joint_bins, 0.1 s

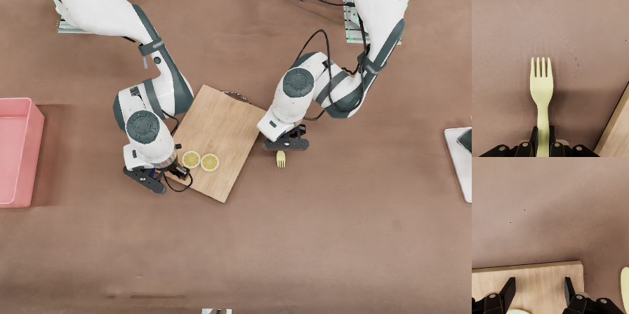R joints 41 44 -11 -92 13 135 53, 581 -161 23, -3 1 -100, -50 -87 0, 62. L joints -22 32 -15 -117 12 146 -46, 467 170 20, -1 0 -100, -1 -100 0, 16. Camera 896 21 1057, -33 1 -94, -2 100 2

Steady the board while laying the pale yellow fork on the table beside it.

128 127 128 128 128 128 128 181 128 128 128 128 128 128 128 11
